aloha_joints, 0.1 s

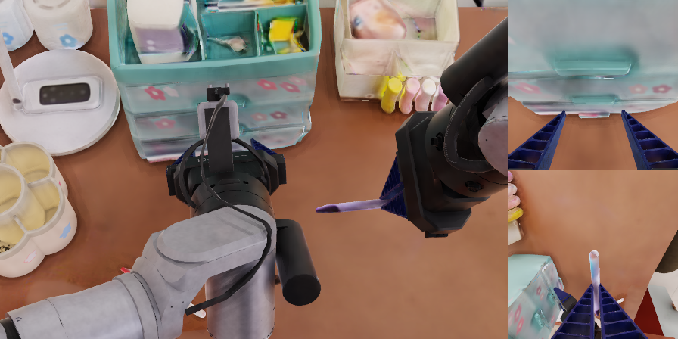R joints -52 -48 33 -99 -66 88 46, 428 -144 155, 16 18 -97, -99 0 -17, 8. L joints -64 22 -77 -72 2 62 -4, 561 30 70, 82 0 -57, 0 -100 0, 75. Camera 143 38 859, 43 -5 -90, -11 -99 0
[-1.114, 0.381, -1.341, -1.252, 0.033, 1.088, -0.072, 0.72, -0.912, -0.830, 0.573, -1.725, -1.144, 1.533, 0.797, 0.08]

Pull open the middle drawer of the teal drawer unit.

[-1.130, 0.383, -1.332, -1.243, 0.051, 1.081, -0.058, 0.72, -0.912, -0.830, 0.573, -1.725, -1.144, 1.533, 0.797, 0.00]
